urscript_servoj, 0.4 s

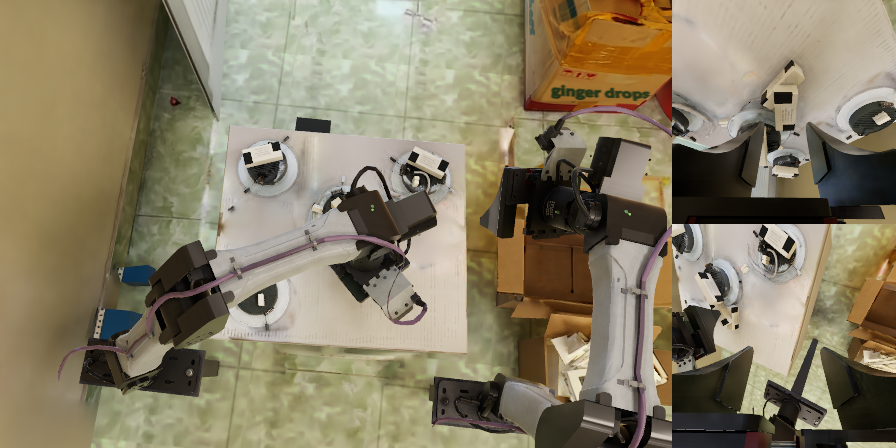R joints -8 82 73 -59 -28 -12, 293 -276 190, 39 42 -82, 24 -90 -35, 84. L joints -59 125 110 -75 8 77, 224 -37 87, -12 -5 -99, -69 72 4, 52. Camera 31 -28 1037, 25 3 -97, 11 -99 0
servoj([-0.1375, 1.4229, 1.2741, -1.0363, -0.4919, -0.2045]) # right
rq_move(8) # right
servoj([-1.0263, 2.1897, 1.9118, -1.3085, 0.1330, 1.3497]) # left
rq_move(102) # left

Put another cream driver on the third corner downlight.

rq_move(9) # right
servoj([-1.0235, 2.2025, 1.9165, -1.3070, 0.1552, 1.3596]) # left
rq_move(100) # left
